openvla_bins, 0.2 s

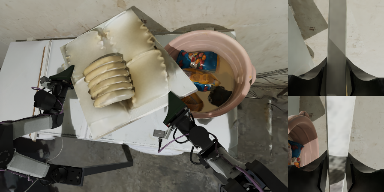R 101 4 691, -64 -68 37, -25 -27 -93, 29. L -327 -125 857, 16 -94 29, -26 -32 -91, 28. Camera 928, -24 -29 -93

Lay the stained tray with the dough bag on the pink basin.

150 119 126 129 130 127 0 145 129 124 127 129 121 0
